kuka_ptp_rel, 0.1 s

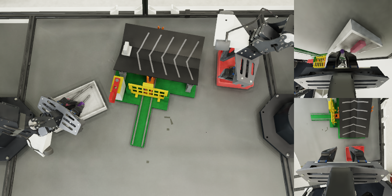R joints -28 -23 36 5 59 -19, 127 -207 184, 7 33 -94, 98 -21 0, 49. L joints -12 -8 65 67 35 56, 67 219 26, 48 -35 -81, 58 82 -1, 15. Camera -146 -1 780, 30 0 -95, -1 -100 0

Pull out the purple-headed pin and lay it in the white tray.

R: GRIP(50.4)
L: PTP_REL {A1 -0.16, A2 0.07, A3 -0.04, A4 0.11, A5 0.20, A6 -0.15}
L: GRIP(28.2)
